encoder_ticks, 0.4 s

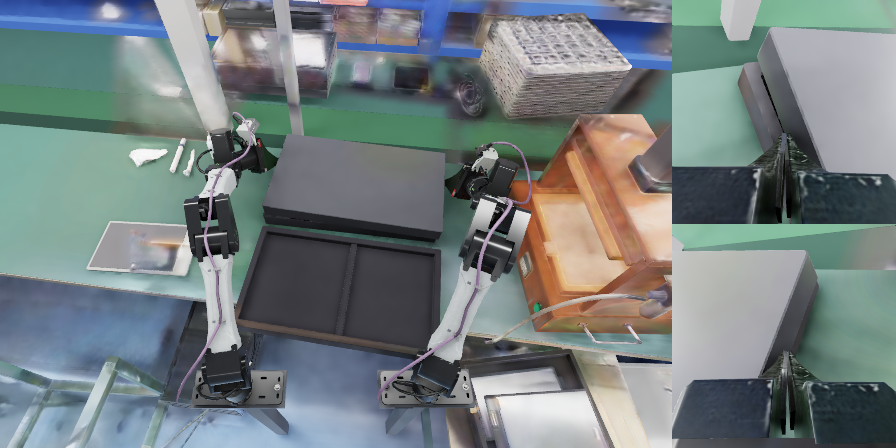R joints -26 133 87 17 -45 6, 562 -342 71, 87 37 -34, 20 -88 -43, 0. L joints 8 154 127 -2 48 -5, 660 177 68, 69 -65 -32, -51 -75 43, 0. Camera -180 -25 945, 56 1 -83, 0 -100 -2
1757,3559,3039,2245,1541,2120,0,2141,3805,3495,2029,2596,1997,0

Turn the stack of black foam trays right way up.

1780,3427,3093,2059,1523,2127,0,2123,3702,3565,1846,2616,1991,0
